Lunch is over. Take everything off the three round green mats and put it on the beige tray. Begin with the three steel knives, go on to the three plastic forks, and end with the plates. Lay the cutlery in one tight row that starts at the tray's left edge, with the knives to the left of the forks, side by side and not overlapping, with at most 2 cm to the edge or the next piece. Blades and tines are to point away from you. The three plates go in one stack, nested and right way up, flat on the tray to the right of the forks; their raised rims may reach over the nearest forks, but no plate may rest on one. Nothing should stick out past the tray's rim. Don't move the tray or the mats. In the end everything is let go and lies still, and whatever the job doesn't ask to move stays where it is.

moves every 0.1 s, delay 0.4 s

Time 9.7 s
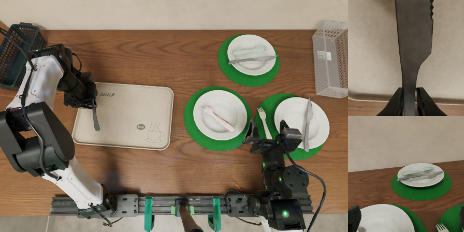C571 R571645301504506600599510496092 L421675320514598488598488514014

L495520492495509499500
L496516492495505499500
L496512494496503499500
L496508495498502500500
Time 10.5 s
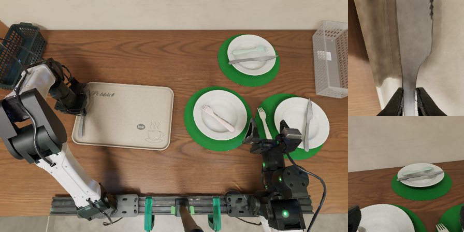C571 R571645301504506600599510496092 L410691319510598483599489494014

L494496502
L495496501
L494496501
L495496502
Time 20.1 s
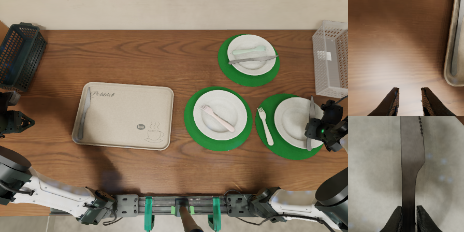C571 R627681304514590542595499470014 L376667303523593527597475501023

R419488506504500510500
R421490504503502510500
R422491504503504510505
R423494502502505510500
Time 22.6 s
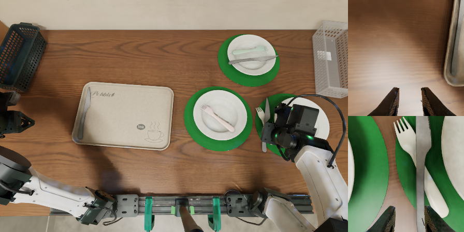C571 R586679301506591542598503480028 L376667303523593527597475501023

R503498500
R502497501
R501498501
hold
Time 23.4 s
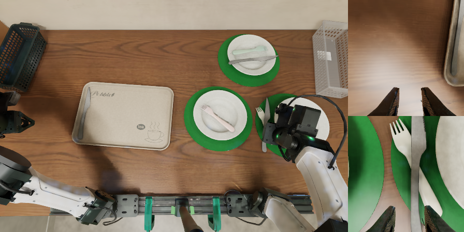C571 R587678301508590542598501481028 L376667303523593527597475501023

R501505502499501497500
R500508502498501496500
R499511502498501495500
R497514501496501496500
R498514499496502497500
R499514500496502497500
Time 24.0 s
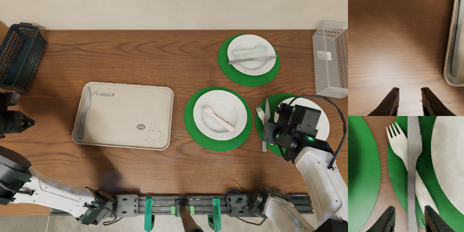C571 R589678302511589544598498480028 L376667303523593527597475501023

R499514501497502498500
R498514501496501498500
R498514501496501498500
R497513500497501498500
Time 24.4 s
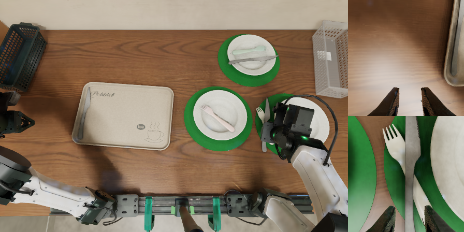C571 R589680303516589544598492480028 L376667303523593527597475501023

R498513500497501499500
R498513500497501500500
R498514501497501501500
R497514501497501501500
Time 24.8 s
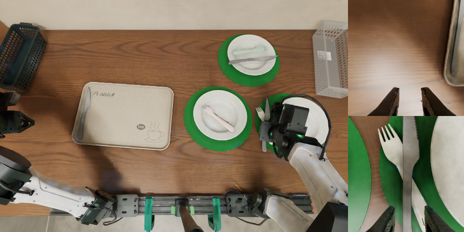C571 R590683304519588543597488480028 L376667303523593527597475501023

R497514500497501501500
R497513500
R497513500
R497514501
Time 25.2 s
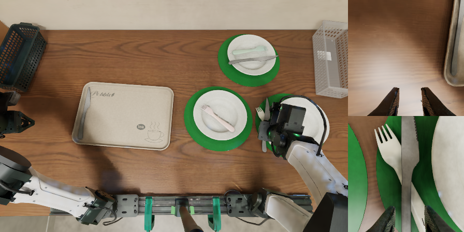C571 R590685305520588542597487480028 L376667303523593527597475501023

R497514500
R497513499497500502500
R497512499497500502500
R497512499
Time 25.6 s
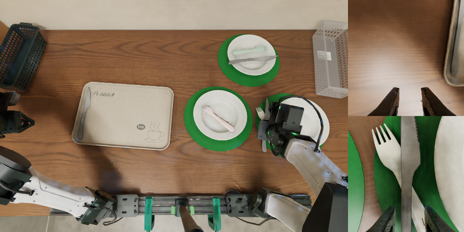C571 R591688307521588542597487479028 L376667303523593527597475501023

R496512498
R496512497
R495512497
R496510497
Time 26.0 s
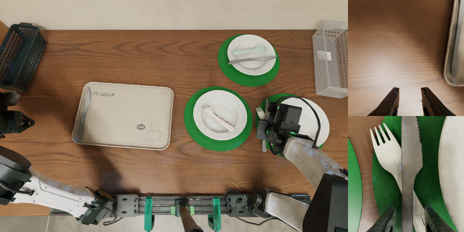C571 R591690307521588542597487480028 L376667303523593527597475501023

R495508497
R496507498
R496507498
R496507498
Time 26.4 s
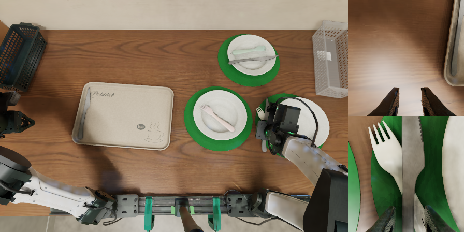C571 R591691307521588542597487480028 L376667303523593527597475501023

R496505498
R497503499
R498502499
R498502499
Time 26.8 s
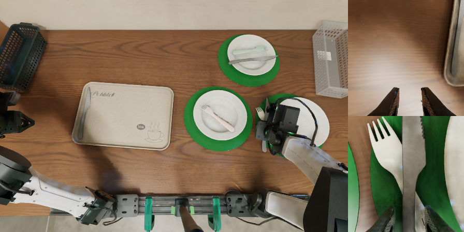C571 R591693307520589541597487480028 L376667303523593527597475501023

R498502499
R498502499
R500500500
hold
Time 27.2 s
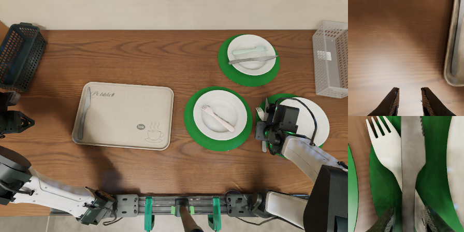C571 R591693307520589540597487480028 L376667303523593527597475501023

hold
hold
R500500500500500500495
R500500500500500500495
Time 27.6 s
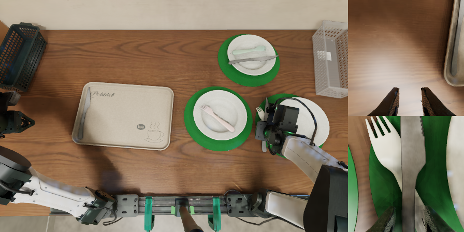C571 R591693307520589540597487479028 L376667303523593527597475501023

R499500501500500500490
R499500501500499501490
R498500501500499501490
R497500501500499502492
R496500501501499502493
R496500501501499502495
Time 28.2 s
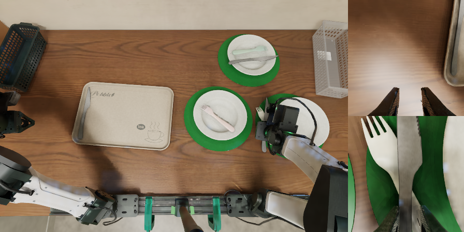C571 R591693307522589540597486479016 L376667303523593527597475501023

R496500501500499502495
R496497500500499502505
R495493499
R494482497
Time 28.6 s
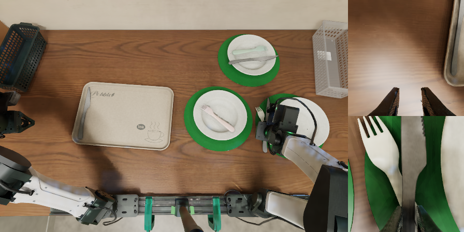C571 R592693307522589540597486479014 L376667303523593527597475501023

R494472495
R495459498505499500500
R497448506509500498500
R491443513511499499500
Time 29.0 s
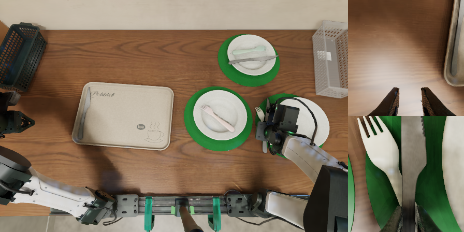C571 R591693305521590538597486479014 L376667303523593527597475501023

R484445515511499501500
R463453516511499505500
R445458517511500508500
R431466519510501511500
